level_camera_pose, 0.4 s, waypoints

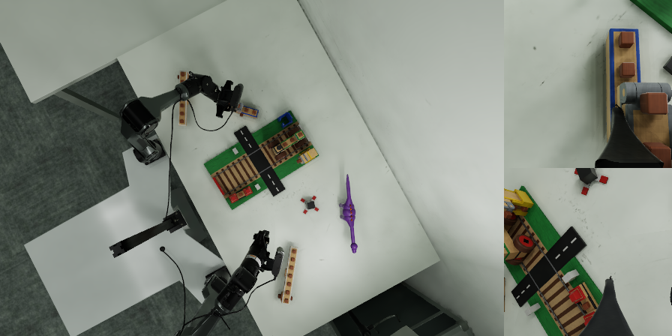R 49 1136 -204, 32 87 38, -12 43 -89, 47. L -66 1266 303, 48 87 -15, -29 0 -96, 31. Camera 1331, 0 100 4, 100 0 0
R512784199532587538488543411047 L484817326548587485471500404031

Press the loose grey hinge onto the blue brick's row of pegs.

R512784199533587538488543411048 L484818326548587486471500404000
